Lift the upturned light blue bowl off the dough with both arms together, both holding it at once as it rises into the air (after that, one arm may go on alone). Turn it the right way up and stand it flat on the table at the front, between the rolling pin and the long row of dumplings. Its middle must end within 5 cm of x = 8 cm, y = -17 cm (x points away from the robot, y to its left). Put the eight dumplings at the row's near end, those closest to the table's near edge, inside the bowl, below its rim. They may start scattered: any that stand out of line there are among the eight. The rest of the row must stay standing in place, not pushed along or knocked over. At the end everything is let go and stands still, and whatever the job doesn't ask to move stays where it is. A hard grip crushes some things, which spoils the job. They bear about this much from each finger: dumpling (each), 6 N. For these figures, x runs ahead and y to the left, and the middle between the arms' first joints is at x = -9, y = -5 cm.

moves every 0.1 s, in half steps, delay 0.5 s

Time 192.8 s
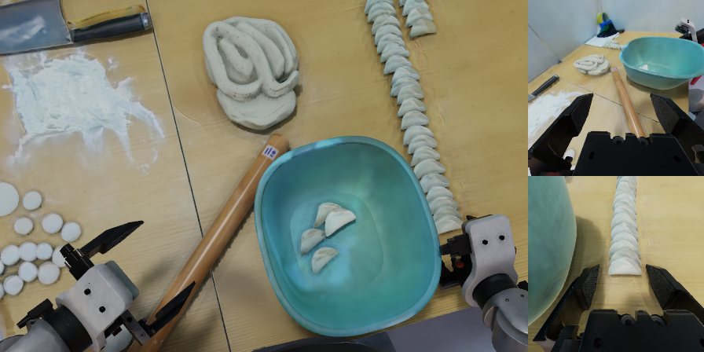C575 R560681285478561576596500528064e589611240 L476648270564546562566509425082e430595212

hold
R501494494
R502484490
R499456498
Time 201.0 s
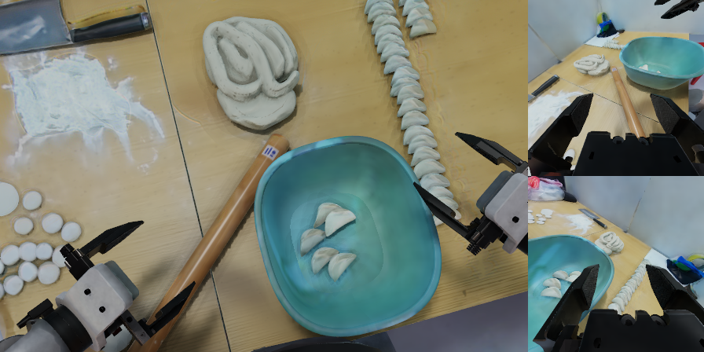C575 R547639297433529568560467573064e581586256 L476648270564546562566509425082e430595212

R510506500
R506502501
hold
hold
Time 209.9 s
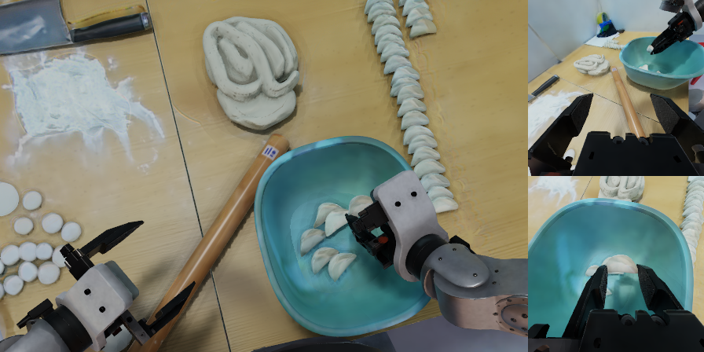C575 R529664286457571557584507554038e587607251 L476648270564546562566509425082e430595212

R494534482490496491500
R493532484491496494500
R496520489495498497526
R497510493497498497527
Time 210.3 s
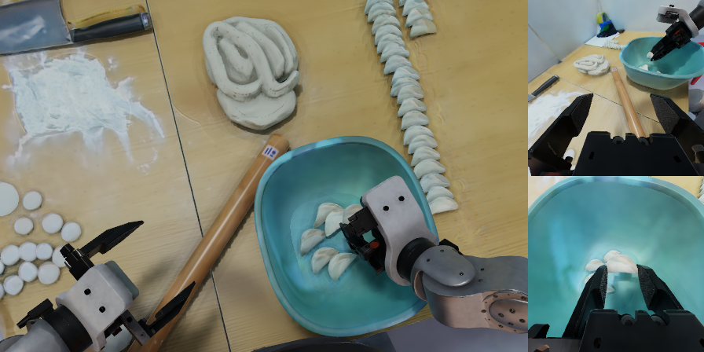C575 R527669284458575552583508556038e586612251 L476648270564546562566509425082e430595212

R499502498500498498516
R496500499
R496498499
R496498499
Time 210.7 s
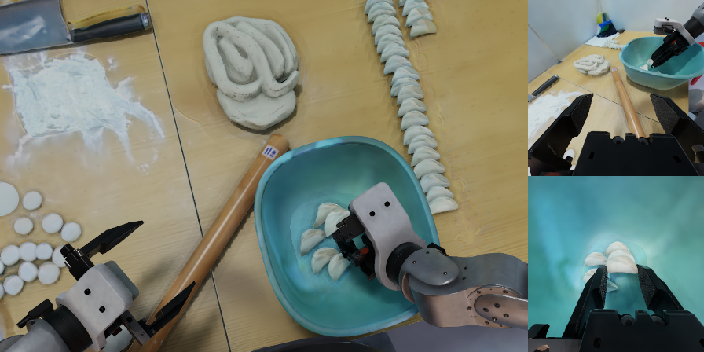C575 R527674282460579547582508556043e585616252 L476648270564546562566509425082e430595212

hold
R494470509515500508500
R490442516527498515500
R496424526539498517500
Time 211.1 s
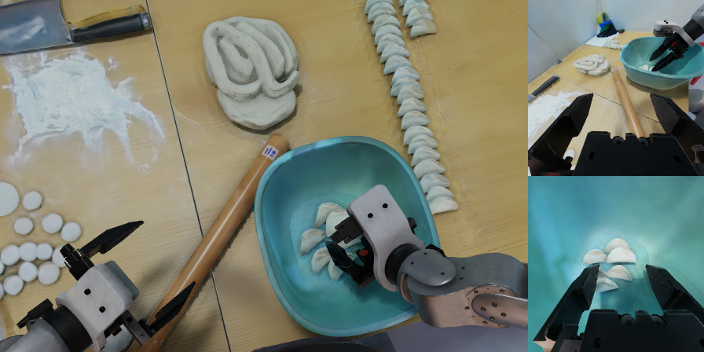C575 R527675281461579546582507557063e585616252 L476648270564546562566509425082e430595212

R499418533545496519500
R511420531547494519500
R519418533549492520500
R531422534551490520500
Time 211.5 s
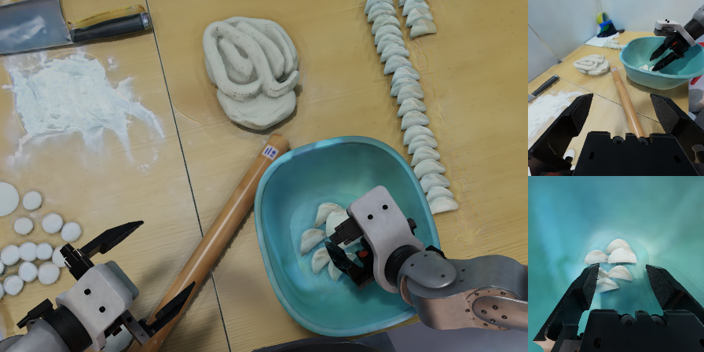C575 R527673281460578549582506557063e586615251 L476648270564546562566509425082e430595212

R537424535551490518500
R547424536548490513500
R555422537545488508500
R561420539540486503500
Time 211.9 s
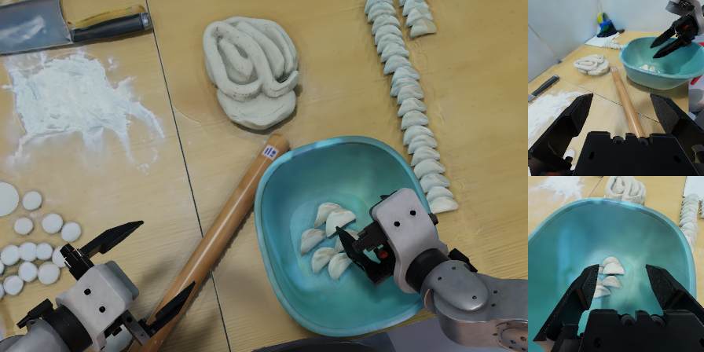C575 R529662286454561564581500558063e588606248 L476648270564546562566509425082e430595212

R567418540535488500500
R569418541530488495500
R577422540525490491500
R557448530516496493500
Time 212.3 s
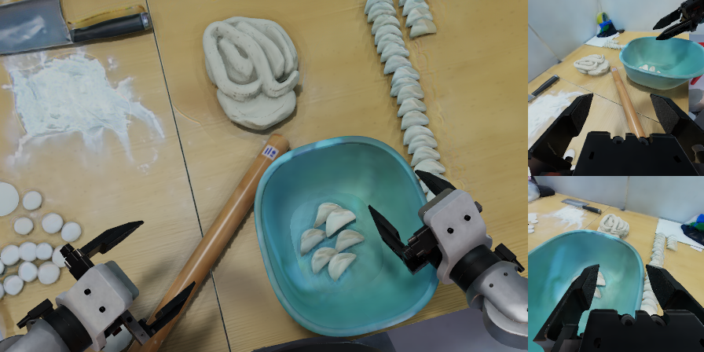C575 R538651291448540575579489561063e587595249 L476648270564546562566509425082e430595212

R533474516507500496500
R514494503
R510502502e503498495
R510502502
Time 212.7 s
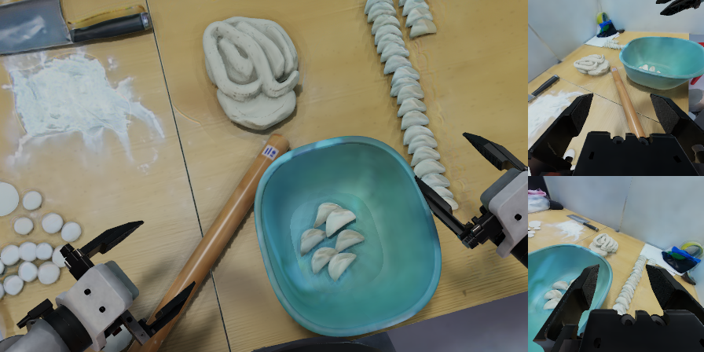C575 R547637298440526576572476565063e581586256 L476648270564546562566509425082e430595212

R512506501
R509508498
hold
hold
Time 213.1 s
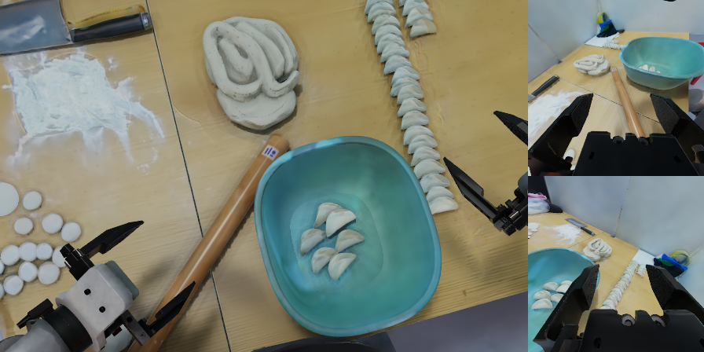C575 R552632300438522576570472566063e579584258 L476648270564546562566509425082e430595212

hold
hold
hold
R504504501500502500500e503502497
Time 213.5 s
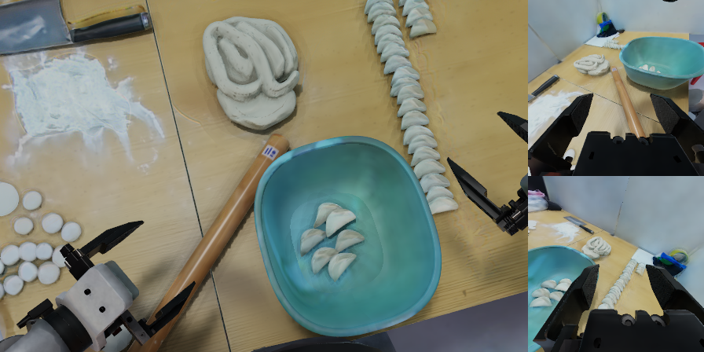C575 R553633300440524576571472565063e579583258 L476648270564546562566509425082e430595212

R514518501499508498500e511508490
R526538504493518496500e518518484
R536562502487526495500e526526475
R544584498479532495500e530536470
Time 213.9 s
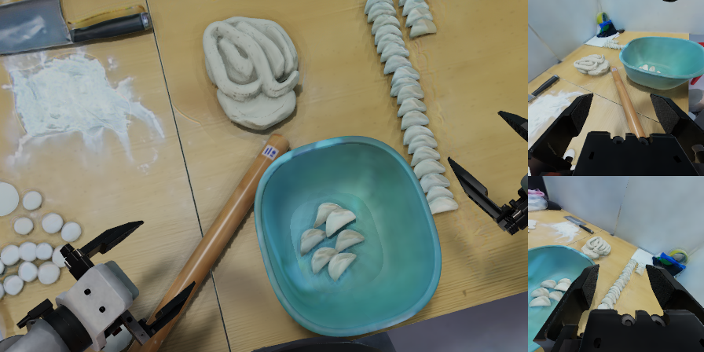C575 R553633300440524576571471565063e579584258 L476648270564546562566509425082e430595212

R542602487470534495500e530544468
R536616478464532498500e526550467
R522622468459530501500e524554467
R504616464457526507500e520556468
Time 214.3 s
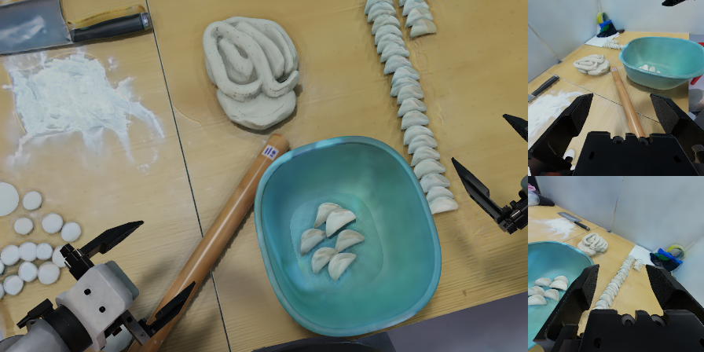C575 R557638301447527581575471559063e582587255 L476648270564546562566509425082e430595212

R488604462459520509500e512552474
R476588462462514512500e506546481
R474570463469508509500e503538486
R478546470478504507500e502524490
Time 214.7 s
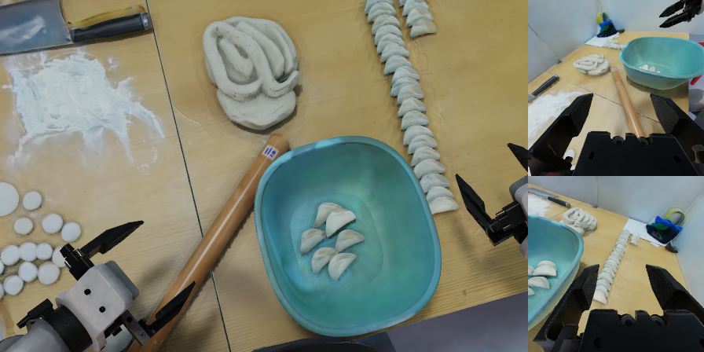C575 R564657298464543583587481547064e587595249 L476648270564546562566509425082e430595212

R485522484489500504500e501510494
R491504494
R492496500
R491494502
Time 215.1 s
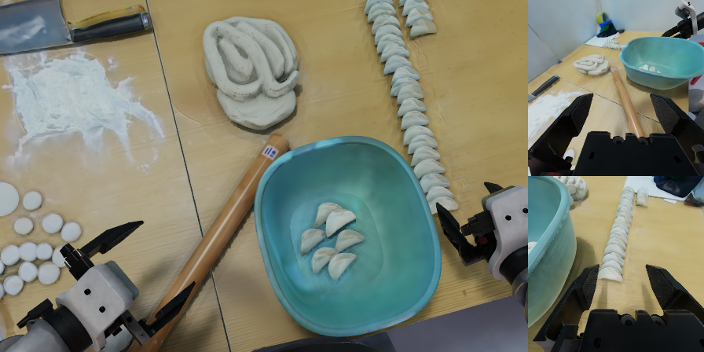C575 R562672292471557577592494539064e589603245 L476648270564546562566509425082e430595212

R491494502
R493494503
R495496503
R498498501
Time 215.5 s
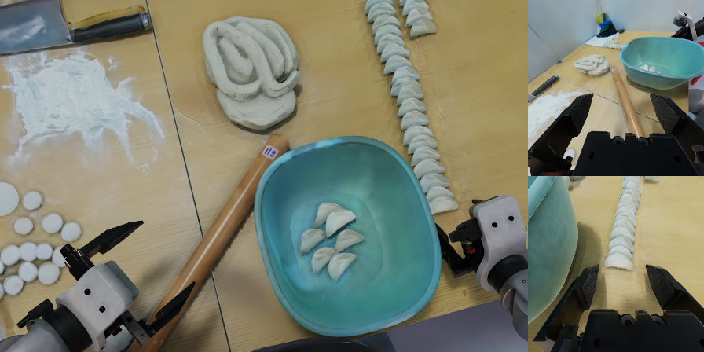C575 R561676289471563573592498538064e589605244 L476648270564546562566509425082e430595212

hold
hold
hold
R497510503500508500500
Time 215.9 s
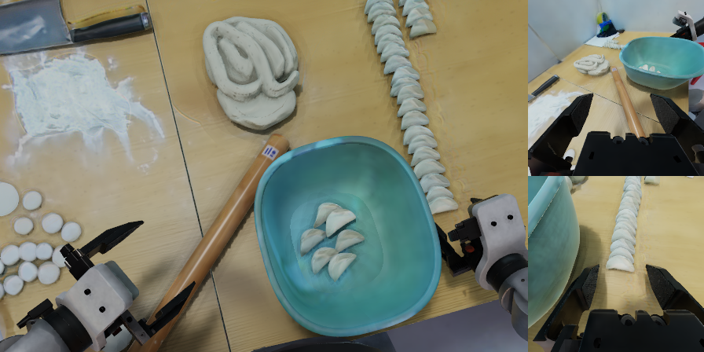C575 R560676289471562573592499538064e589605244 L476648270564546562566509425082e430595212

R494522509500516500500
R493530511500522500500
R496528509500518498500
R501524506499510498500
R501520504
R503512503499500498478
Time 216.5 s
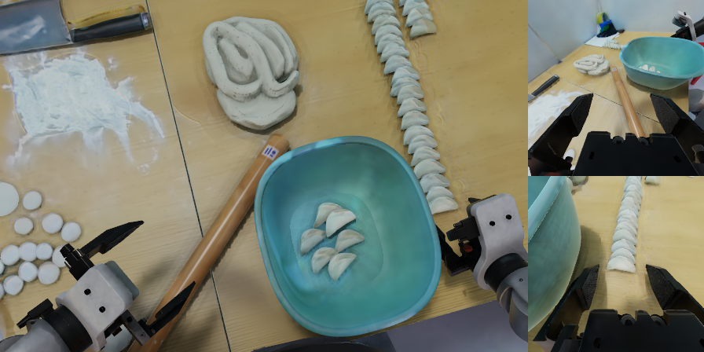C575 R559677290471562573593500536064e589607244 L476648270564546562566509425082e430595212

R502506500499502498478
R502504499499500498487
R500504498
R500504498
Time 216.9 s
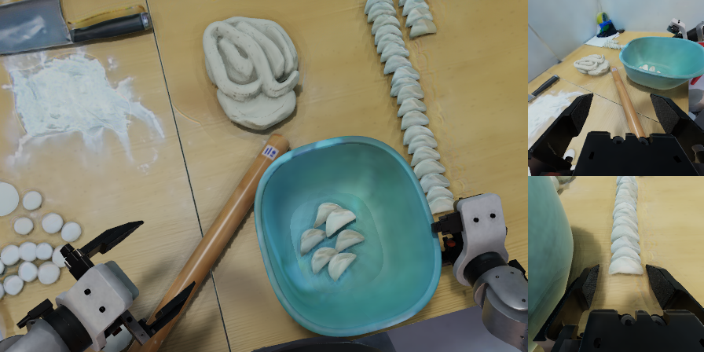C575 R558681292478561576596500527064e588613242 L476648270564546562566509425082e430595212

R500504498
R501494494
R505486489
R501458494
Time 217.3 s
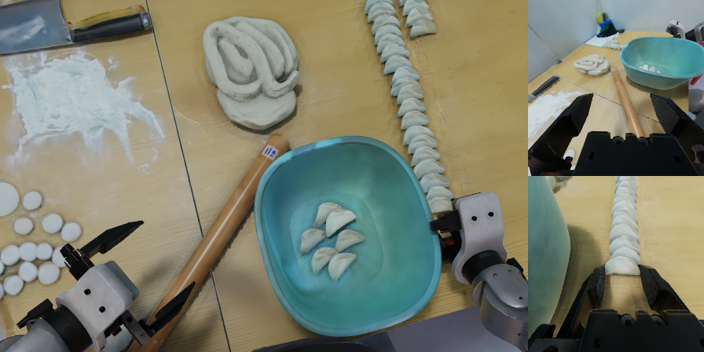C575 R558682292479561576596500527043e588614242 L476648270564546562566509425082e430595212

R497432505
R496408542510500509500
R495396573519500517500
R498428561515500516500
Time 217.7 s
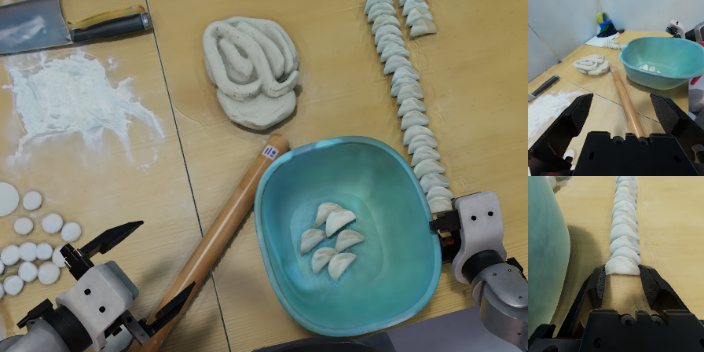C575 R558681291479562576596500527043e588612243 L476648270564546562566509425082e430595212

R497462532510502511500
R495488511504502507500
R496490507
R499492506
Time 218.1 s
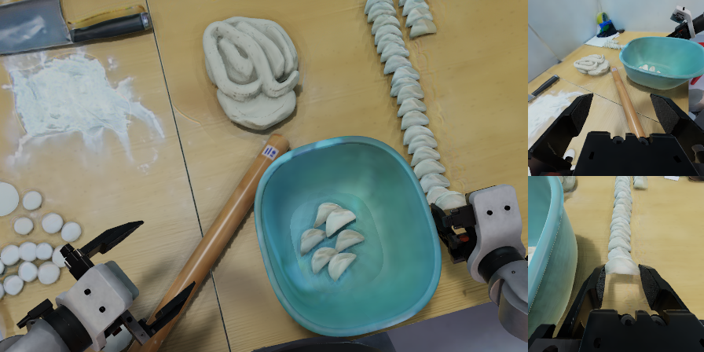C575 R560669295478560577596499529043e589602246 L476648270564546562566509425082e430595212

R499492506
R499494506
R499496504
hold
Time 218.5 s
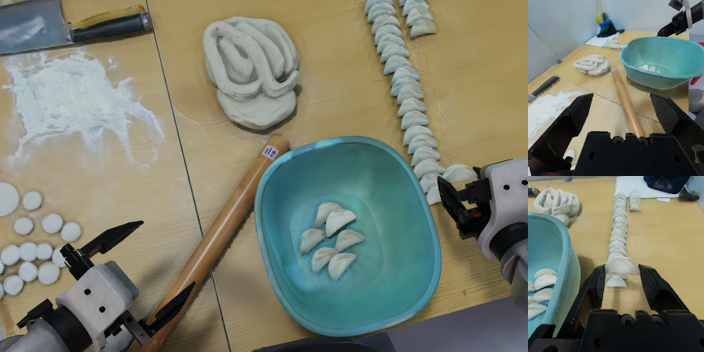C575 R560665298476557578596502528043e588598249 L476648270564546562566509425082e430595212

hold
hold
R495480505502494499500
R489462512504490499500
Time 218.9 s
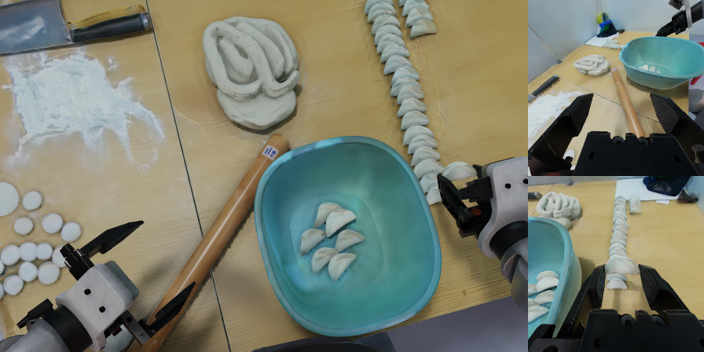C575 R559664299476556579596503528043e588597249 L476648270564546562566509425082e430595212

R448442502506482501500
R412436490507476506500
R414456482503478507500
R439480482501484504500
R460496485497490503500
R465500484498492501500
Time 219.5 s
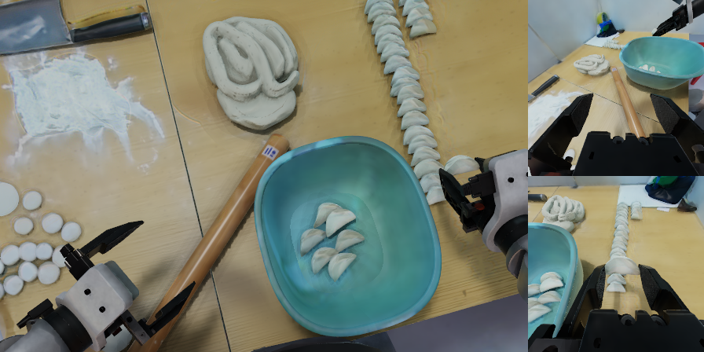C575 R558660301473555579595500532043e586594251 L476648270564546562566509425082e430595212

R464502486498492501500
R462502485498492501500
R464502486498490501500
R465500484498490501500
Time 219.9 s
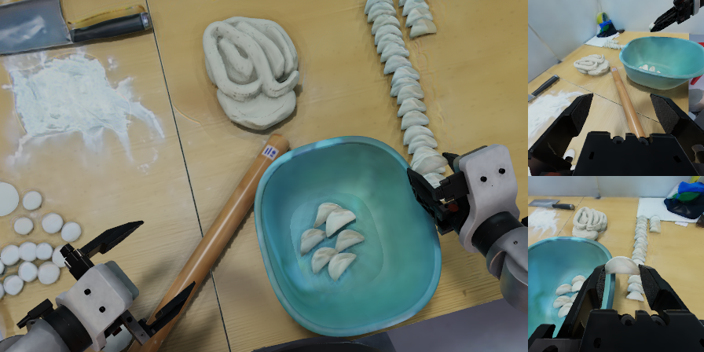C575 R545653298462553576590503543043e584589253 L476648270564546562566509425082e430595212

R476500488500494502500
R476506486498492501500
R476512486496492501500
R471516483496490501500
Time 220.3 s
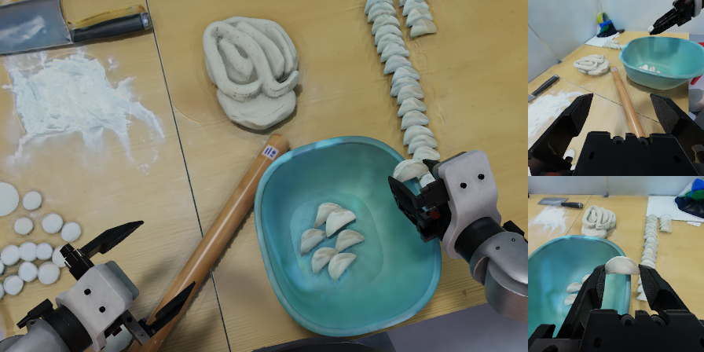C575 R539653296458554573588505547043e585591252 L476648270564546562566509425082e430595212

R472518481494490499500
R472518481494490499500
R472518479494490499500
R472520479494490501500
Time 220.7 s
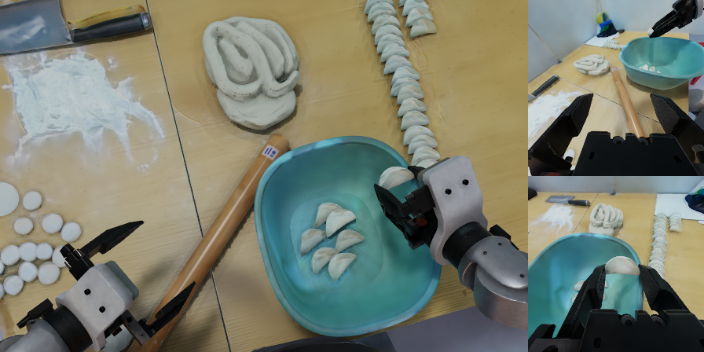C575 R536654294455555570586507550043e586594251 L476648270564546562566509425082e430595212

R472520477494488501500
R474522480494490499500
R476526480492490498500
R483522484494492499500
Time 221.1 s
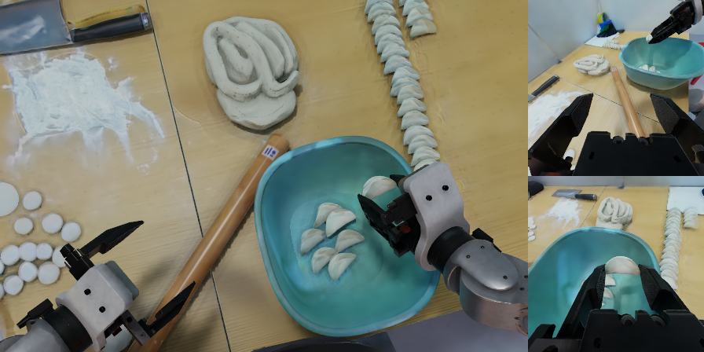C575 R531657291451557566584509554043e588600250 L476648270564546562566509425082e430595212

R485524484495492497500
R483524484495494497500
R479528483494492499500
R482530481492492498500
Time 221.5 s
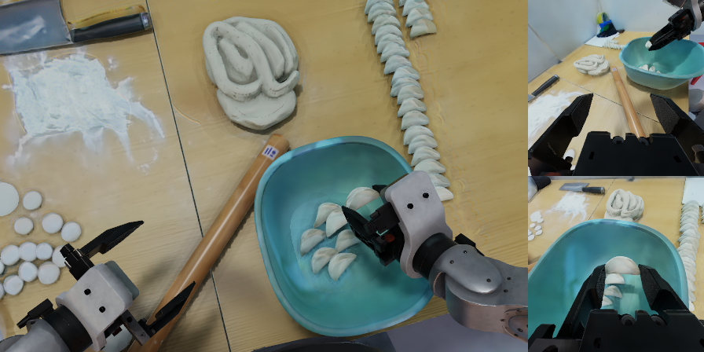C575 R527660289448558562581511558043e588605249 L476648270564546562566509425082e430595212

R482530481493492496500
R480528481495492497500
R480530481495492497500
R481528483494492499500
